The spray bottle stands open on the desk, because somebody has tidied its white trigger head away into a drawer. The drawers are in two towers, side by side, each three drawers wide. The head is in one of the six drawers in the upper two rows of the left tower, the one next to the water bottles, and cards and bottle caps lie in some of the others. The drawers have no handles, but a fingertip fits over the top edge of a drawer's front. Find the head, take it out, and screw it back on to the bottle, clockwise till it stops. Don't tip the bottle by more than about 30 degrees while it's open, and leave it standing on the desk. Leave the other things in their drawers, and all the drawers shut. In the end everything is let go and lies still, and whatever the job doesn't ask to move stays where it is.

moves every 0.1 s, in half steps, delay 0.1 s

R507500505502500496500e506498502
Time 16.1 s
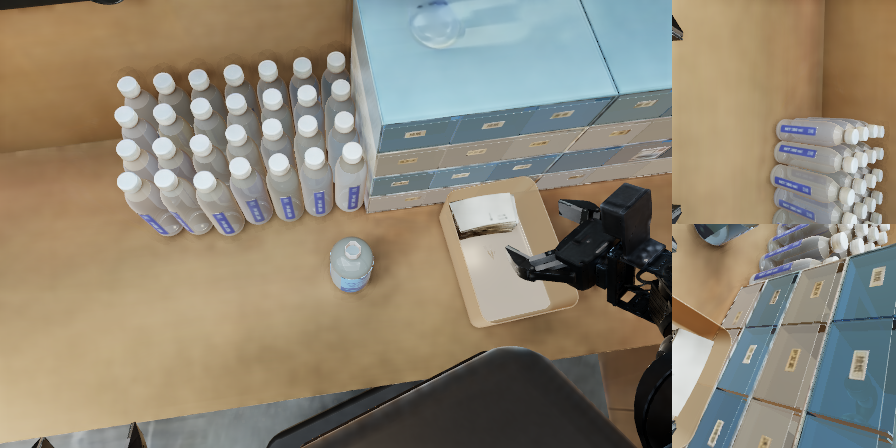C570 R569661310448558563577502563107e612632195 L423660242489557582599497515107e476629131

R523500517509500484500e519490506
R545496537521500467500e538478512
R556488548528496455500e557466520
R553476558535490445500e570458530
R540460563543484440500e577450540
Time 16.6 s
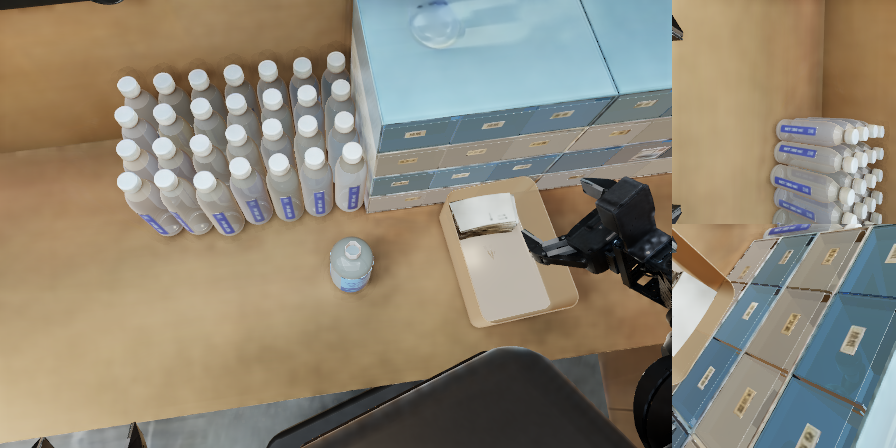C570 R579658319463557573574471561107e620627199 L423660242489557582599497515107e476629131

R512446562550476441500e577442549
R481440553551468443500e574438556
R448440541551458448500e568438564
R419446522549452456500e560440567
R403462497544450463500e549444567
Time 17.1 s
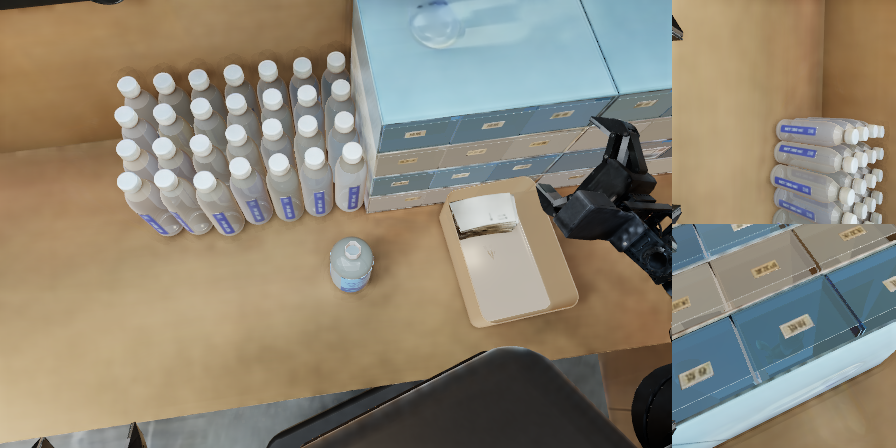C570 R577641334465534588530415544107e637614211 L423660242489557582599497515107e476629131

R398476478539452471500e539450565
R407490468529456478500e530460557
R427500466520464485500e520470544
R456502477510478491500e510482526
R483506488502492496500e504492511
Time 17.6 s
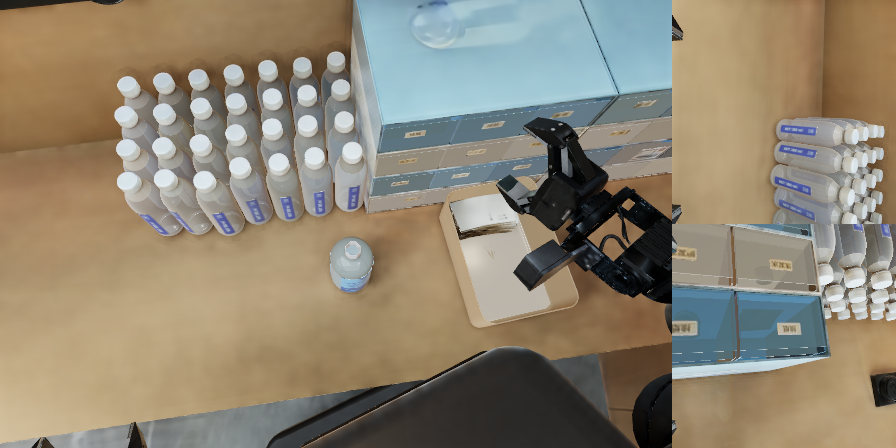C570 R555634329440518578499402521107e645604225 L423660242489557582599497515107e476629131

R495504496
hold
hold
hold
R499500506500500500460
R499498513500500500460
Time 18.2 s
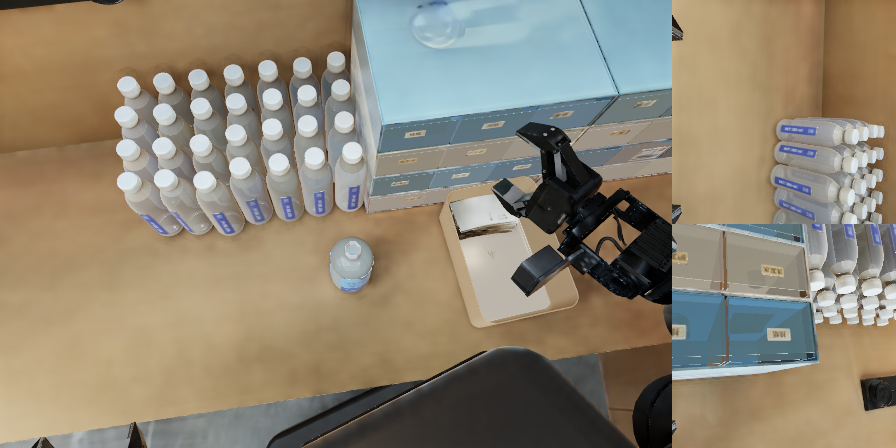C570 R554635328439518577497402521104e646604226 L423660242489557582599497515107e476629131

R499498517500500500460
R499498517500500500460
R498500519500500500463
R498500519500500500474
R499500517500500500488
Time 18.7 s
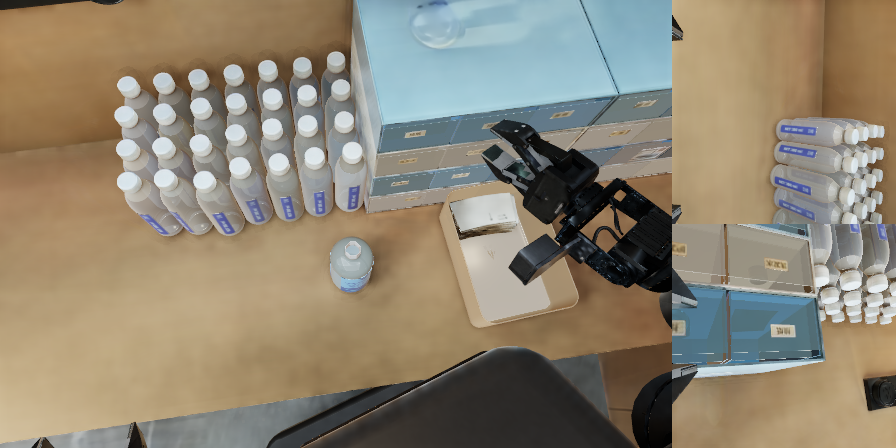C570 R553635332438518577497402521038e646605230 L423660242489557582599497515107e476629131

R499500517
R499500517
R497502516
R498504514
R498504510
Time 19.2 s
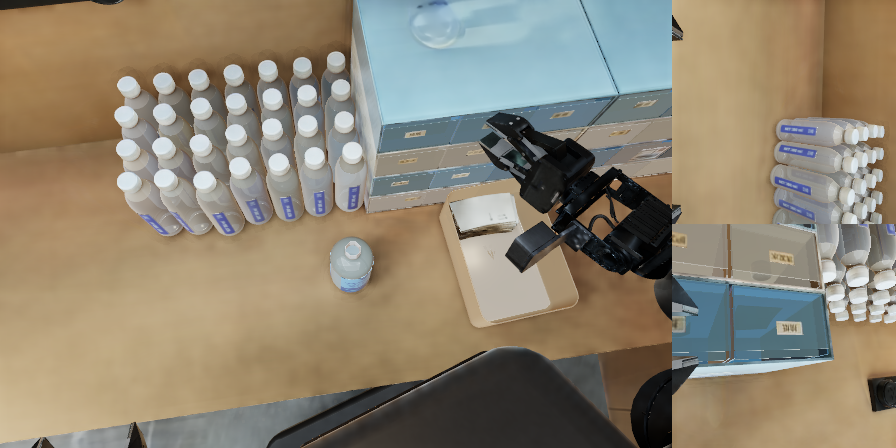C570 R553635335438518577497402521032e646605234 L423660242489557582599497515107e476629131

R499506508
R499508506
R501506503
R503506499
R505506489
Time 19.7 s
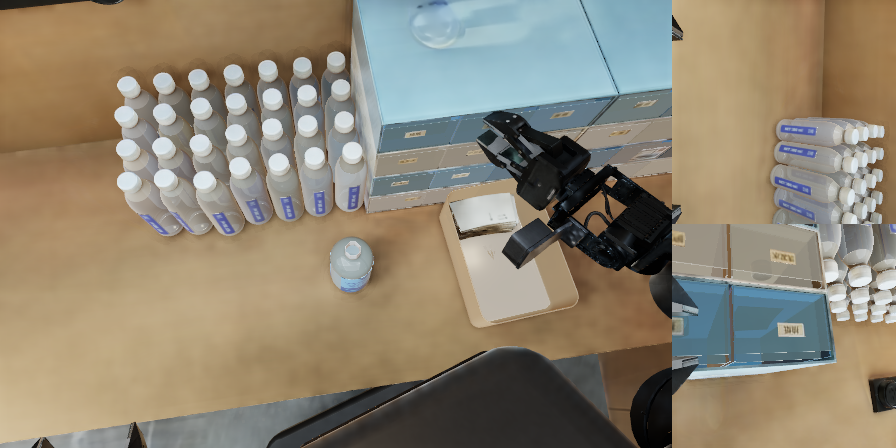C570 R552636336438518577497402520032e646606235 L423660242489557582599497515107e476629131

R506506476
R506506470498498499500e496500459
R507506468e497498457
R507506468
R507506475
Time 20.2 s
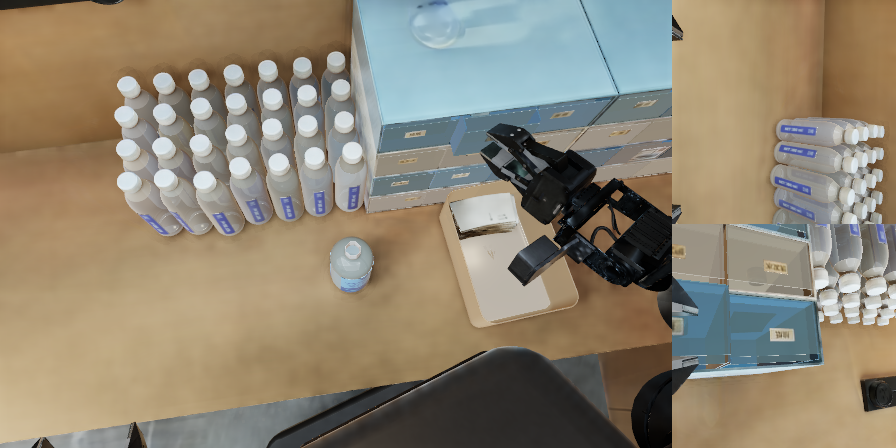C570 R553636331437517576497402520032e645605229 L423660242489557582599497515107e476629131

R507506475497498501500
R507506473
R509506469498498499500
R509506469498496499500
R509506469
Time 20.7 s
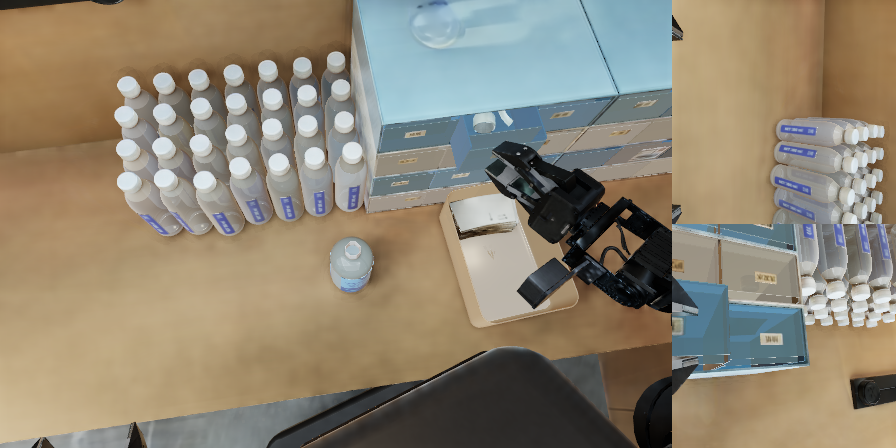C570 R554636324435517574497402520032e645602222 L423660242489557582599497515107e476629131

R507506475
R507506475497498501500
R507506473
R510506472e488490462
R510506472498498499500e487490460
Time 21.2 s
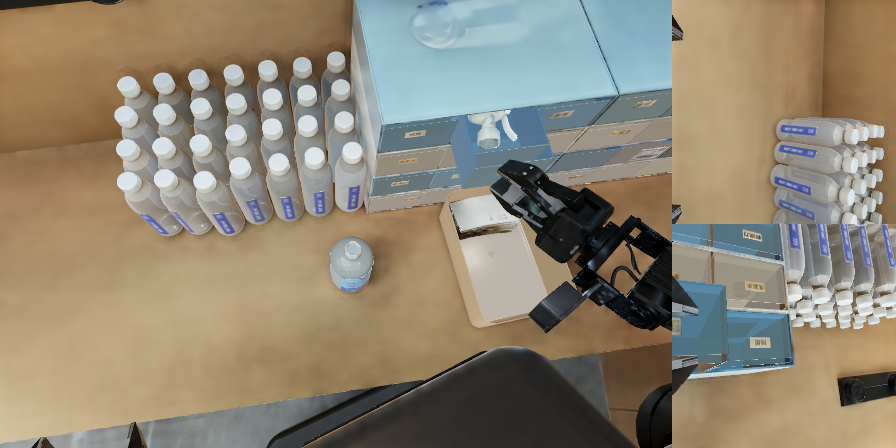C570 R555636317433516573497402520032e644598215 L423660242489557582599497515107e476629131

R510506472
R510506478
R508506475498498499500
R509506474
R510506472498498499500
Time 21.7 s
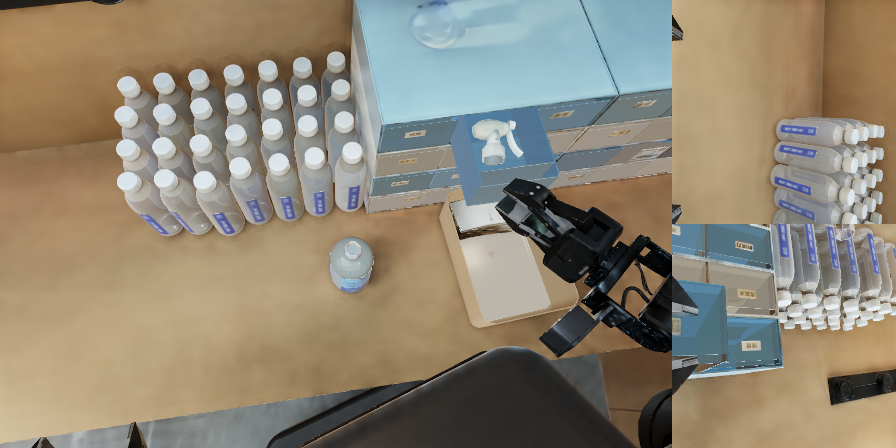C570 R556636310431516571497402520032e642595208 L423660242489557582599497515107e476629131

R509506474
R510506476
R509506480498498499500
R507506483e488496477
R508506486e487500475
